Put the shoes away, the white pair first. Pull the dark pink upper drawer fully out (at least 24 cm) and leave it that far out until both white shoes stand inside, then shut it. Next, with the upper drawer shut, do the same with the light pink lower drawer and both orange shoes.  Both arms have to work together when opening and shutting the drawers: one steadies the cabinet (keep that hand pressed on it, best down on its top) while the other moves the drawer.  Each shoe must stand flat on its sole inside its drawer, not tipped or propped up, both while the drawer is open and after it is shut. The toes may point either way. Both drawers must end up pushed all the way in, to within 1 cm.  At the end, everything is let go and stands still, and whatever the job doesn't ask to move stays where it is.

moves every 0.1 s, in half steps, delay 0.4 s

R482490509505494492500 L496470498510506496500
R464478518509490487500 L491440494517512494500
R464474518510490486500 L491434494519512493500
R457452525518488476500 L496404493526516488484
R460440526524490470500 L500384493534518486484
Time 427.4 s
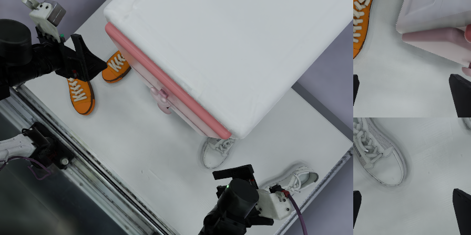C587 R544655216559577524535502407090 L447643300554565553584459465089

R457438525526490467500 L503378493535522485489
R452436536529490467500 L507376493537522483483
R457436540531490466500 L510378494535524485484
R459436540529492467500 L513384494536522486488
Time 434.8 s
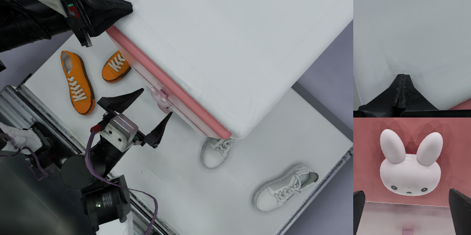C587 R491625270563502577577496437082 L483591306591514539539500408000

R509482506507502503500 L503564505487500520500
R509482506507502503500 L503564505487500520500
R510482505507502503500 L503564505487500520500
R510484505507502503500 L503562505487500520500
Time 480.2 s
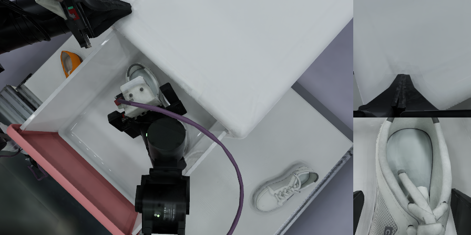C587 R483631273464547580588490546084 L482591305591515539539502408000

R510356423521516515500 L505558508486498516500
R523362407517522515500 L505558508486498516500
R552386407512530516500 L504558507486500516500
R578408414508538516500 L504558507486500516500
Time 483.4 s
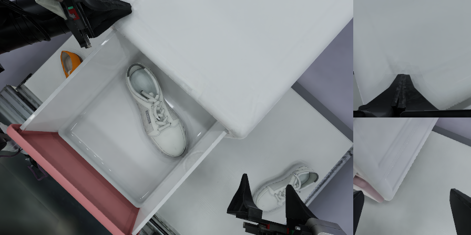C587 R546610229523533591597503474084 L482591305591515539539502408000

R567554486494522506500 L505558508486500516500
R569556485496522505500 L504558507486500516500
R581572482494526506500 L504558507486500516500
R567558483494522506500 L505558508486500516500
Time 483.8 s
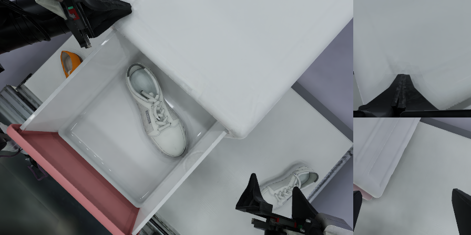C587 R553618227528536589595504468088 L482591305591515539539502408000

R566552484495522503500 L505558508486498516500
R569554485495522503500 L505558508486498516500
R580576480494526506500 L505558508486498516500
R568566480493522507500 L504558507486500516500
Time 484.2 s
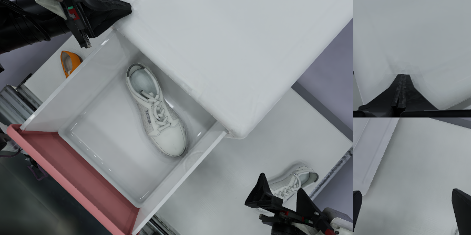C587 R561626225534540585592505461088 L482591305591515539539502408000

R569570482494522506500 L504558507486500516500
R572572482494524506500 L504558507486500516500
R581588479493526507500 L505558508486500516500
R569574482493522507500 L505558508486500516500
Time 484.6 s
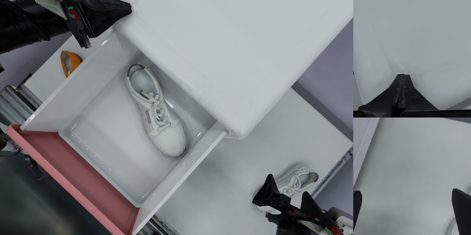C587 R568633222540541582589504454088 L482591305591515539539502408000

R569574482493522507500 L505558508486498516500
R570578479493524507500 L505558508486498516500
R577588472493526507500 L505558508486498516500
R565580475494524509500 L504558507486500516500
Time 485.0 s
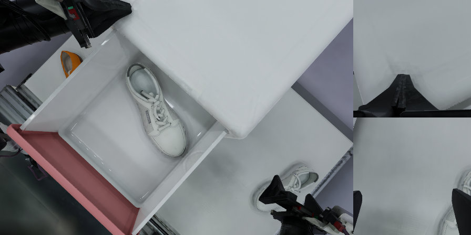C587 R575641220546543578585504448088 L482591305591515539539502408000

R567582474494524509500 L504558507486500516500
R567580474494524506500 L504558507486500516500
R575588469494526506500 L504558507486500516500
R563578472494524509500 L505558508486500516500
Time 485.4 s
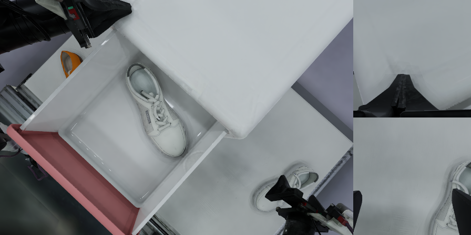C587 R582649217551545573581503442088 L482591305591515539539502408000

R563582472494524509500 L505558508486498516500
R562580470494524506500 L505558508486498516500
R567588467494526506500 L505558508486498516500
R558582468494524509500 L504558507486500516500
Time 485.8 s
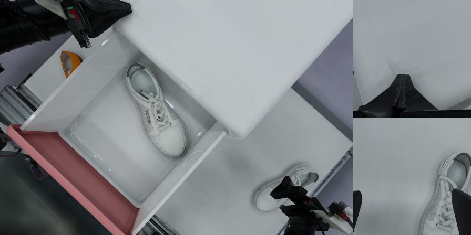C587 R589658214555548568577502436088 L482591305591515539539502408000

R552574469495522508500 L504558507486500516500
R547562473497520507500 L504558507486500516500
R544560472497520507500 L505558508486500516500
R541562471497520507500 L504558507486500516500
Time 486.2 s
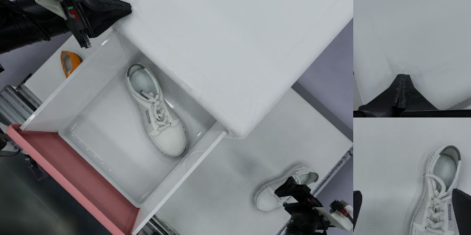C587 R595667211559550563572501431088 L482591305591515539539502408000

R535560473495518508500 L505558508486498516500
R529556474495516508500 L505558508486498516500
R528550477497516507500 L505558508486498516500
R528548477497516507500 L504558507486500516500
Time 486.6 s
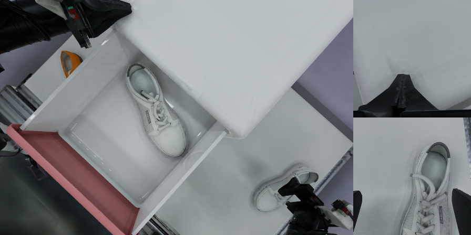C587 R600672209562550560569501427088 L482591305591515539539502408000

R527552476498516508500 L504558507486500516500
R527552476496514509500 L504558507486500516500
R523548476496514509500 L504558507486500516500
R518544479496512509500 L505558508486500516500
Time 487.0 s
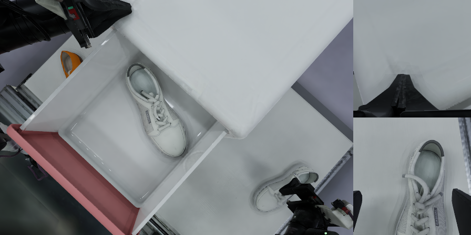C587 R602675208564551558567500426088 L482591305591515539539502408000

R514538481498512508500 L505558508486498516500
R514536481498512508500 L505558508486498516500
R514538481498512508500 L505558508486498516500
R514538481496512509500 L504558507486500516500
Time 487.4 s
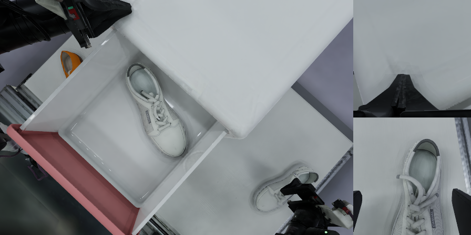C587 R604677207565551556565500424088 L482591305591515539539502408000

R511536484497510507500 L504558507486500516500
R507526488497506507500 L505558508486500516500
R501510494 L504558507486500516500
L505558508486500516500
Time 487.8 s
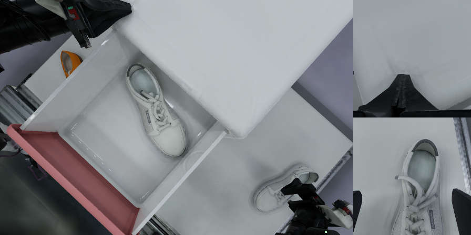C587 R604678207566551555564500423088 L482591305591515539539502408000

R501494502 L505558508486498516500
R501492502 L505558508486498516500
R501494502 L505558508486498516500
R501494502 L504558507486500516500
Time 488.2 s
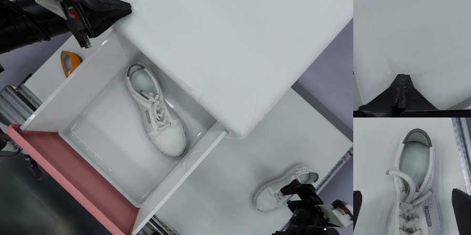C587 R605683205566554552561501421088 L482591305591515539539502408000

R501494502 L504558507486500516500
R501494502 L504558507486500516500
R501494502 L504558507486500516500
R501494502 L505558508486500516500
R498496501 L505558508486498516500
L505558508486498516500
L505558508486498516500
L504558507486500516500
L504558507486500516500
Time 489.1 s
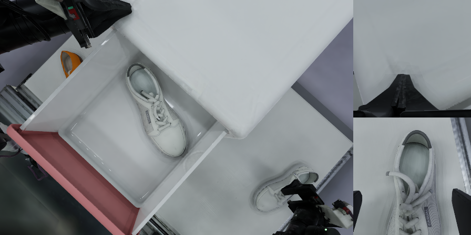C587 R606682205566554552561501421088 L482591305591515539539502408000

R511526502494502506500 L505558508486500516500
R521556503488506515500 L505558508486500516500
R524564504487508518500 L505558508486500516500
R513586499486506516500 L505558508486498516500
R501590494490506511500 L505558508486498516500
R500582496494504506500 L505558508486498516500
R499564498 L504558507486500516500
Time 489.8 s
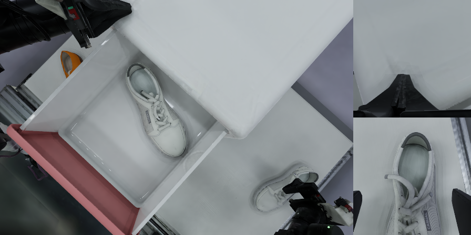C587 R608684206565557551561502421088 L482591305591515539539502408000

R499560498 L504558507486500516500
R500552500 L504558507486500516500
R500550500 L504558507486500516500
R497550499 L505558508486500516500
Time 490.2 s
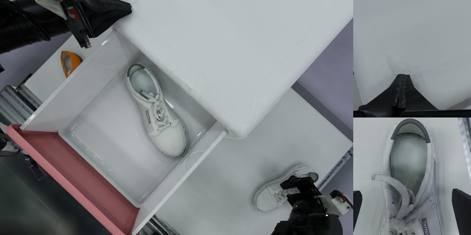C587 R609696205562563547560502420088 L482591305591515539539502408000

R497544499 L505558508486498516500
R500538500 L505558508486498516500
R500536500 L505558508486498516500
R497538499 L504558507486500516500
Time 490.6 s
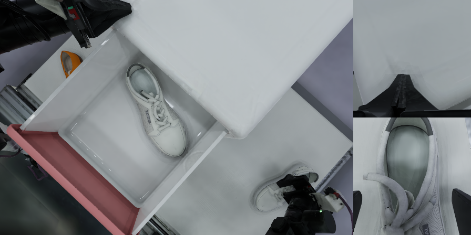C587 R609702205561564547559502420088 L482591305591515539539502408000

R496540498 L504558507486500516500
R493534497 L505558508486500516500
R493528497 L505558508486500516500
R493522497 L505558508486500516500
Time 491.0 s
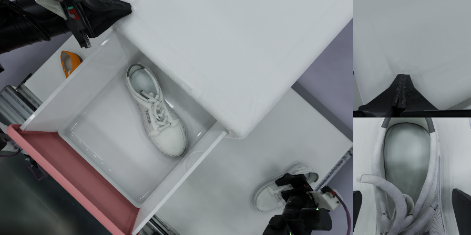C587 R609705206562563547559502420088 L482591305591515539539502408000

R494520499 L505558508486498516500
R493520497 L505558508486498516500
R493522497 L505558508486498516500
R493520497 L504558507486500516500
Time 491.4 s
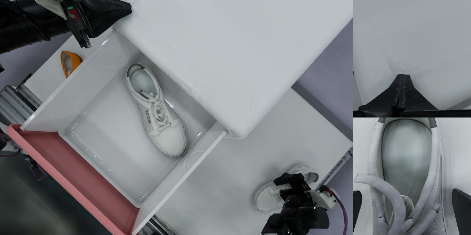C587 R609707206562563547559502420088 L482591305591515539539502408000

R496512500 L505558508486500516500
R499504503 L505558508486500516500
R500498504 L505558508486500516500
L505558508486498516500
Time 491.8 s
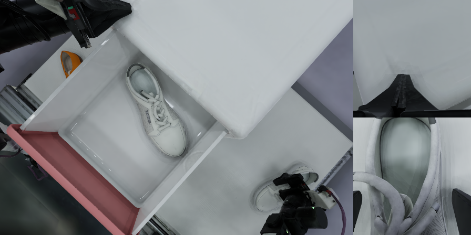C587 R609709205562563546559501419088 L482591305591515539539502408000

L505558508486498516500
L505558508486498516500
L504558507486500516500
R500500500500500500460 L504558507486500516500
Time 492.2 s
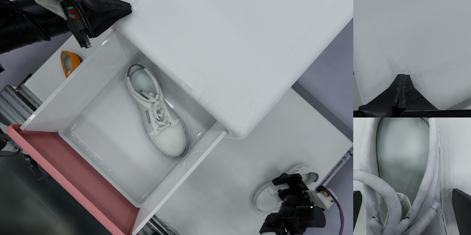C587 R609710205563563546558501419088 L482591305591515539539502408000

R500500500500500500460 L504558507486500516500
R500500500500500500460 L505558508486500516500
R498500501500500500460 L505558508486500516500
R498500501500500500460 L505558508486498516500
R498500501500500500460 L505558508486498516500
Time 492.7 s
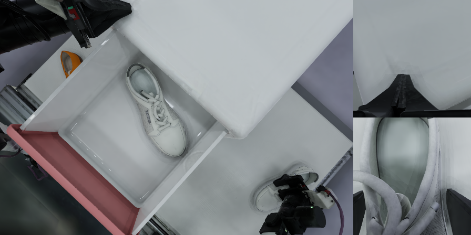C587 R609710205563563545558501418075 L482591305591515539539502408000

R506466506502500496490 L505558508486498516500
R513430513505498492490 L504558507486500516500
R511388521509496487490 L504558507486500516500
R509346532514494484490 L504558507486500516500
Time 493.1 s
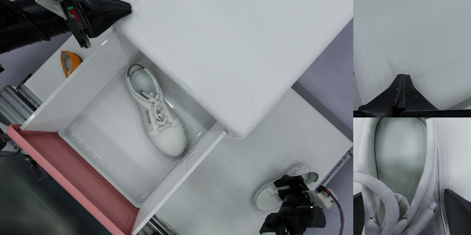C587 R609710205563563545558501418073 L482591305591515539539502408000

R509348532514494481490 L505558508486500516500
R513358532517494478490 L505558508486498516500
R494346535518492479490 L505558508486498516500
R468338539518488484490 L505558508486500516500
R470352536517488486490 L504558507486500516500
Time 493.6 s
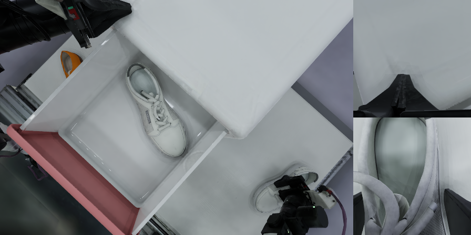C587 R608707205561565545558501419073 L482591305591515539539502408000

R459328543523484483490 L504558507486500516500
R476356532521488484490 L505558508486498516500
R459350533522486486490 L505558508486498516500
R441340533521482489490 L505558508486500516500
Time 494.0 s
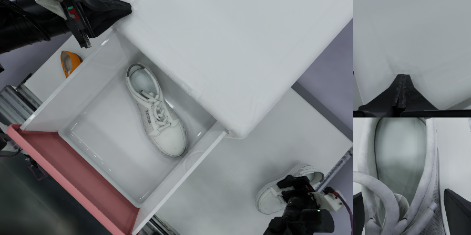C587 R606696207562563548560502420073 L482591305591515539539502408000

R449356532521484489490 L504558507486500516500
R436340534523482488490 L504558507486500516500
R460366526520488487490 L505558508486500516500
R445360526521486492490 L505558508486498516500
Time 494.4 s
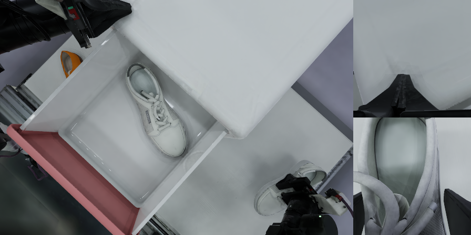C587 R600685211560560553564505423073 L482591305591515539539502408000

R431346530521482492490 L505558508486498516500
R442360525521484492490 L505558508486498516500
R458376520519488488490 L504558507486500516500
R480404510517492489490 L504558507486500516500
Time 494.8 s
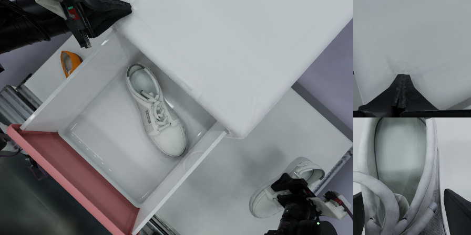C587 R592674214557557559568508427073 L482591305591515539539502408000

R490430506512496490490 L504558507486500516500
R494436506512496490490 L505558508486500516500
R496432509514496489490 L505558508486498516500
R500432507514496489490 L505558508486498516500
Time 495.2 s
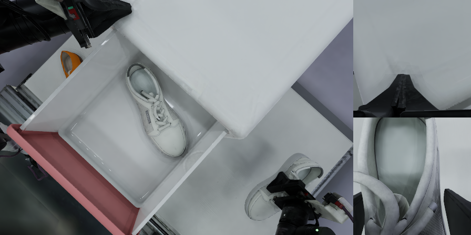C587 R585664217553555565572512431073 L482591305591515539539502408000

R500438504511498488490 L505558508486500516500
R499460503509498492490 L504558507486500516500
R499488503 L504558507486500516500
R504508502 L505558508486498516500
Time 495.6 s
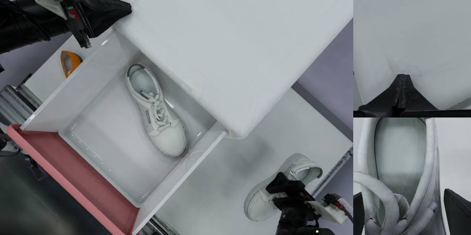C587 R584662217552554566572513432073 L482591305591515539539502408000

R505514504 L505558508486498516500
R507514503 L505558508486500516500
R507514503 L504558507486500516500
R507514503 L504558507486500516500
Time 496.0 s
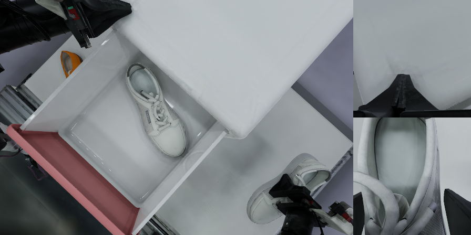C587 R583653218554548569574513434073 L482591305591515539539502408000

R504516502 L505558508486500516500
R503516501 L505558508486500516500
R502514499 L505558508486498516500
R499512498 L505558508486498516500
R499510498 L505558508486498516500
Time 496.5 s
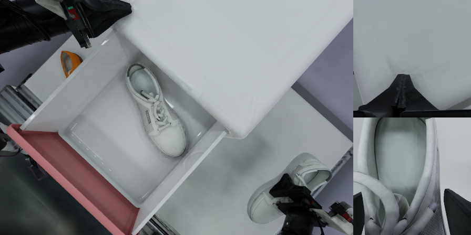C587 R583653218554548570574513434073 L482591305591515539539502408000

R499508498 L504558507486500516500
R499508498 L505558508486500516500
R499506498 L504558507486500516500
R499504498 L505558508486500516500
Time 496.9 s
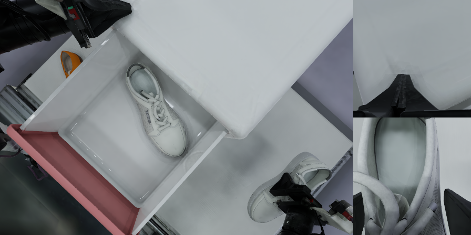C587 R584654218554548569574513434073 L482591305591515539539502408000

L505558508486498516500
L505558508486498516500
L505558508486498516500
R475460509503494498490 L504558507486500516500
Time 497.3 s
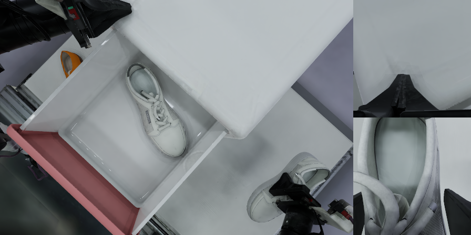C587 R584655218553549569574513434073 L482591305591515539539502408000

R448422519510490496490 L504558507486500516500
R423386528516484495490 L505558508486500516500
R405348533521480492490 L505558508486500516500
R424362518520484490490 L505558508486500516500
R422358512522484490490 L505558508486498516500
R417370508520484494490 L505558508486498516500
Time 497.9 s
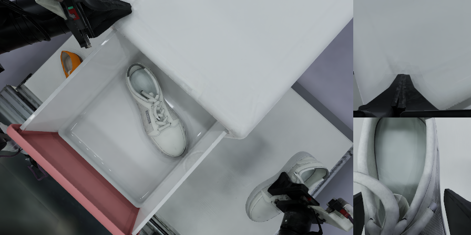C587 R581655219552549570575514435073 L482591305591515539539502408000

R403370512521482496490 L505558508486498516500
R391354515523478495490 L504558507486500516500
R413382506520482494490 L504558507486500516500
R416378499520484494490 L504558507486500516500
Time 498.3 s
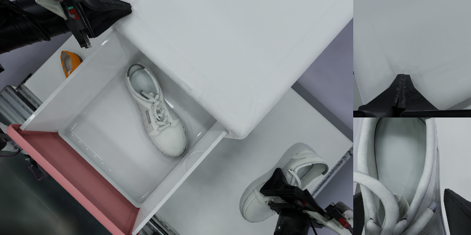C587 R571637225548540578581516443073 L482591305591515539539502408000

R413382498520484494490 L505558508486500516500
R400370503522480493490 L505558508486500516500
R385356505525478491490 L505558508486498516500
R384354501528478492490 L505558508486498516500
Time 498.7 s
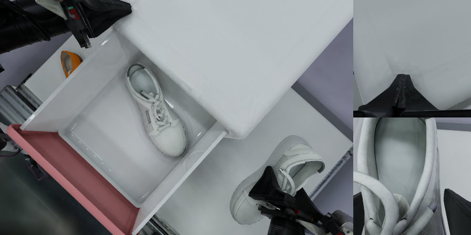C587 R559621229541531586586518452073 L482591305591515539539502408000

R385358495526478493490 L505558508486498516500
R389366493526480493490 L504558507486500516500
R390374495526480493490 L504558507486500516500
R393388504525480494490 L504558507486500516500
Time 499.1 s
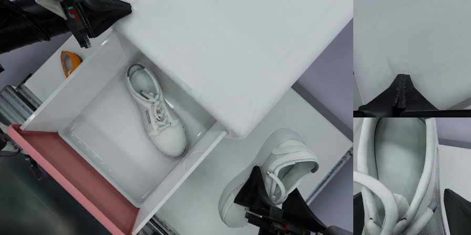C587 R546605233533521592591520463073 L482591305591515539539502408000

R398404511521480496490 L505558508486500516500
R398414518519480497490 L505558508486500516500
R393418519521480496490 L505558508486498516500
R402434518518484495490 L505558508486498516500
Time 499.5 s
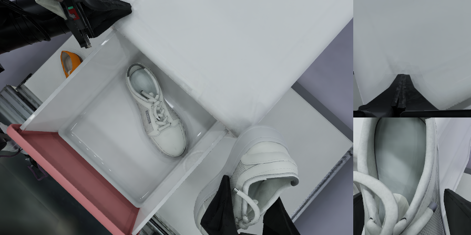C587 R527583234520505598596519480073 L482591305591515539539502408000

R415450516516488495490 L505558508486498516500
R428460518513490494490 L504558507486500516500
R459468510511496495490 L504558507486500516500
R456478514509496492490 L504558507486500516500
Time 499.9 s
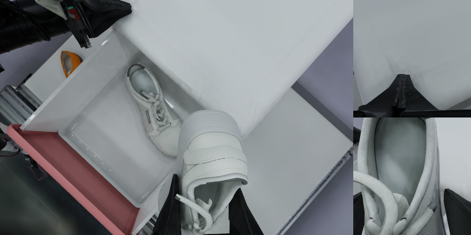C587 R508570239504493600598518497073 L482591305591515539539502408000

R450488518505494490490 L504558507486500516500
R434490523506490487490 L505558508486500516500
R448488519506492487490 L505558508486498516500
R460512519499492484490 L505558508486498516500
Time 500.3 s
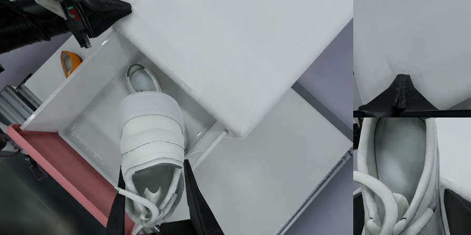C587 R495566243494489599598518508073 L482591305591515539539502408000

R467522519495494482490 L505558508486498516500
R457534522493490481490 L504558507486500516500
R462530519494490483490 L504558507486500516500
R465546520488488481490 L505558508486500516500
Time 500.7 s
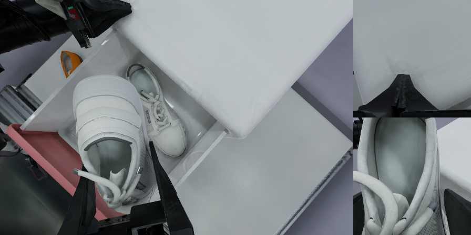C587 R483568248485490598598515517073 L482591305591515539539502408000

R469556518484488479490 L505558508486500516500
R464568518480484477490 L505558508486500516500
R461586520475480476490 L505558508486498516500
R462598519471480473490 L505558508486498516500
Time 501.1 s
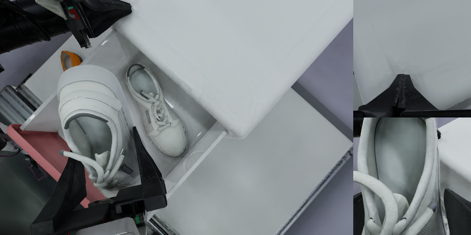C587 R478573252479495598597510521073 L482591305591515539539502408000

R470592512472482475490 L505558508486498516500
R471592502472482475490 L504558507486500516500
R472594497470480476490 L505558508486500516500
R475592495470482476490 L504558507486500516500
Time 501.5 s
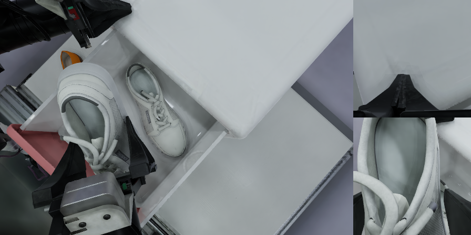C587 R473583256474506596596505526073 L482591305591515539539502408000

R477596491470482476490 L504558507486500516500
R477600486468482476490 L505558508486500516500
R479594482469482477490 L505558508486498516500
R480590477469482477490 L505558508486498516500
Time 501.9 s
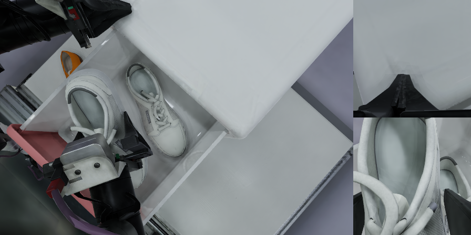C587 R470596258468523592595501532073 L482591305591515539539502408000

R483592473469482477490 L505558508486498516500
R484590472470484479490 L505558508486500516500
R488570474476486482490 L504558507486500516500
R494556475480488484490 L504558507486500516500
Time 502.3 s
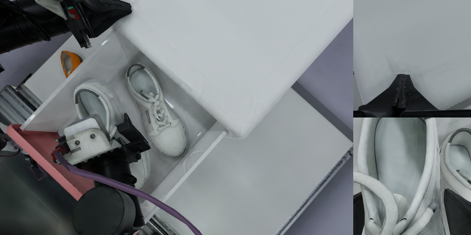C587 R467610258465539585592499538073 L482591305591515539539502408000

R499546479483490485490 L505558508486500516500
R500548481483492485490 L505558508486500516500
R500550481481492486490 L505558508486498516500
R501548483484494486490 L505558508486498516500
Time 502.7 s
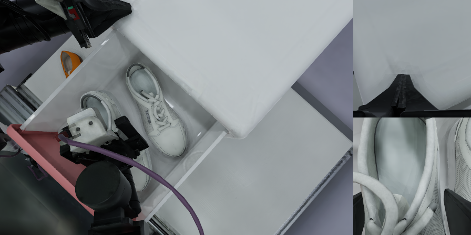C587 R465621256464552577590498543073 L482591305591515539539502408000

R501542483485494488490 L505558508486498516500
R503538482487496487490 L504558507486500516500
R503528482490496488490 L504558507486500516500
R504528483490496488490 L504558507486500516500
